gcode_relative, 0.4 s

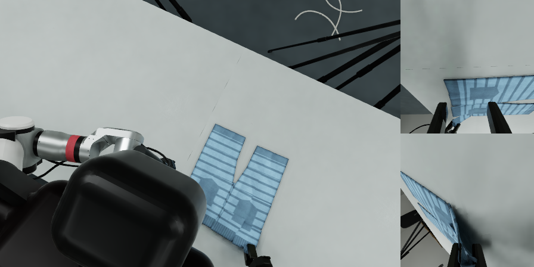R 108 -281 37, 61 31 -73, -76 -1 -65, 12. L 173 36 91, 1 -18 -98, 100 0 1, 44. Camera 156 -86 1131, 19 10 -98, 45 -89 0

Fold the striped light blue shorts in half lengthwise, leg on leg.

T1 G91 G1 X0.1 Y-0.3 Z0.1 A0.0 B-0.2 C-0.1 S34.1
T2 G91 G1 X0.7 Y-0.1 Z-0.5
